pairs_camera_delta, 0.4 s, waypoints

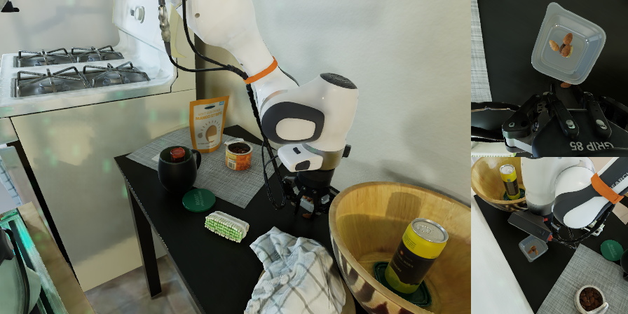R 176 140 694, -2 81 59, 87 30 -38, 40. Camera 502, 5 -84 -54

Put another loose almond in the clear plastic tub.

position x=+4 y=+7 z=+3 rotation rx=-0.5 ry=+1.7 rz=-0.1 grip=-1
